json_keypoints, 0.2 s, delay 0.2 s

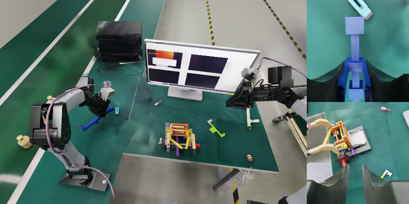R 355 -162 280, 8 92 -38, 96 -17 -23, 21. L 331 451 72, 37 -26 -89, -51 -86 3, 30. Camera -141 80 869, 60 11 -79, 18 -98 0
{"right": {"points": [346.1, -273.0, 325.3, 335.5, -158.8, 284.5, 375.2, -166.0, 275.1]}, "left": {"points": [285.7, 482.2, 179.3, 318.0, 429.9, 73.3, 343.4, 472.8, 71.6]}}

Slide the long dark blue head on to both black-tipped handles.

{"right": {"points": [346.1, -273.1, 325.3, 335.9, -158.9, 284.5, 374.8, -165.9, 275.2]}, "left": {"points": [289.6, 399.0, 256.0, 326.3, 354.0, 150.6, 339.4, 369.1, 150.6]}}
